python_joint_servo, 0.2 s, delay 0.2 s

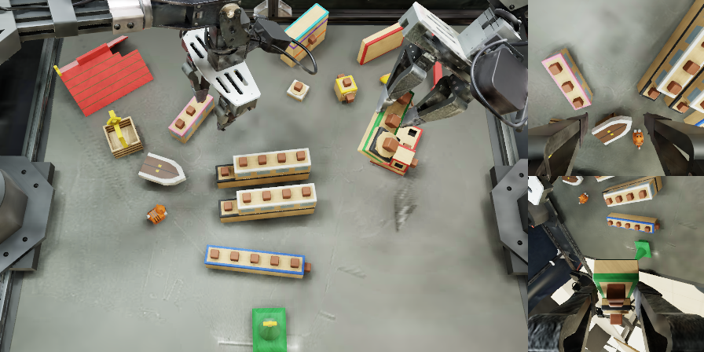R joints -26 -25 22 35 70 -111, 37 -141 307, -35 59 -73, -28 -81 -52, 31. L joints 22 18 -2 -3 84 -10, 141 98 127, -14 12 -98, -81 -58 5, 54. Camera -267 12 839, 38 0 -92, 1 -100 0
right.servo_j([-0.456, -0.434, 0.383, 0.616, 1.227, -1.932])
right.gripper.move(0.031)
left.servo_j([0.382, 0.307, -0.034, -0.057, 1.467, -0.177])
left.gripper.move(0.054)

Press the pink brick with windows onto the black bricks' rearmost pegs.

right.gripper.move(0.000)
left.servo_j([0.508, 0.347, -0.044, -0.061, 1.481, -0.267])
